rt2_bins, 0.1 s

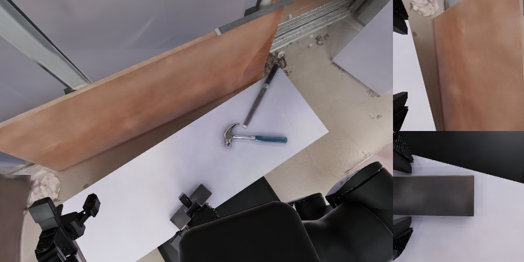R 154 53 30, 22 6 -97, 94 26 23, 67. L 377 337 260, 56 -14 -81, -24 -97 0, 82. Camera 197 6 1148, 17 -11 -98, -54 -84 0

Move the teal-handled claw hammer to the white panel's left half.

0 128 128 129 128 128 128 30 128 128 128 128 128 128 0
